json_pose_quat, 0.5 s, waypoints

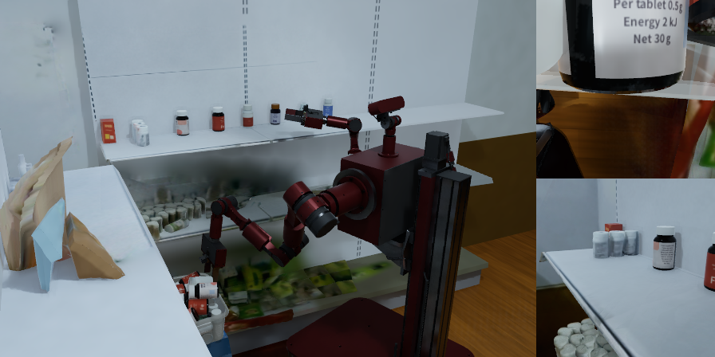R 565 -36 126, 72 67 15, 68 -73 1, 92. L 541 418 -457, 4 13 -99, 96 -28 0, 74. Base. Camera -921 1465 605, 69 -64 -34, -68 -73 0
{"right": {"position": [0.565, -0.036, 0.126], "rotation": [0.272, -0.605, -0.243, -0.708], "gripper": 0.092}, "left": {"position": [0.541, 0.418, -0.457], "rotation": [0.041, -0.799, -0.598, -0.057], "gripper": 0.074}, "base": [0.000, 0.000, 0.000]}

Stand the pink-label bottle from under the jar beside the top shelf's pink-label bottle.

{"right": {"rotation": [0.271, -0.605, -0.243, -0.708]}, "left": {"position": [0.544, 0.430, -0.471], "rotation": [-0.023, -0.799, -0.600, 0.031]}, "base": [0.000, 0.000, 0.001]}
